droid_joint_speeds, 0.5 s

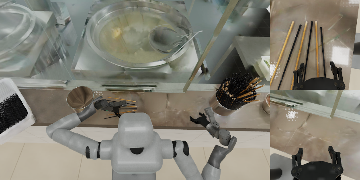R joints -52 29 79 -126 29 44 69, 260 -441 185, 77 27 -58, 35 -93 3, 72. L joints -65 65 77 -121 -41 49 -37, 360 120 41, 18 -47 -86, -97 -21 -8, 72. Camera -155 24 1202, 53 -2 -85, -1 -100 2

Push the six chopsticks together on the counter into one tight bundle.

[0.00, 0.00, 0.00, 0.00, 0.00, 0.00, 0.00, 0.00, -0.27, -0.02, 0.33, 0.00, 0.00, -0.01, 0.06, 0.00]
